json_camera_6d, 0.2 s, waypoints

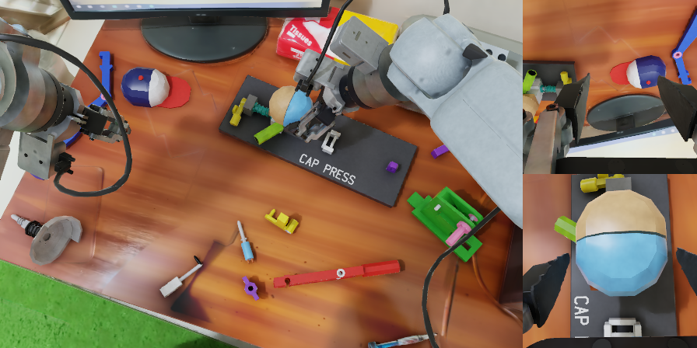R 58 -109 827, -48 8 87, 42 -85 31, 82. L -213 -71 689, 14 2 99, -91 -40 14, 55. Camera 842, 0 -31 -95
{"right": {"position": [0.058, -0.109, 0.827], "rotation": [-0.769, -0.516, -0.377, 0.423, -0.853, 0.307], "gripper": 0.082}, "left": {"position": [-0.213, -0.071, 0.689], "rotation": [-0.399, 0.916, 0.036, -0.906, -0.400, 0.138], "gripper": 0.055}}

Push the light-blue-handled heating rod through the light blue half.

{"right": {"position": [0.060, -0.109, 0.818], "rotation": [-0.772, -0.509, -0.379, 0.413, -0.857, 0.309], "gripper": 0.084}, "left": {"position": [-0.213, -0.071, 0.689], "rotation": [-0.399, 0.916, 0.035, -0.906, -0.400, 0.139], "gripper": 0.055}}
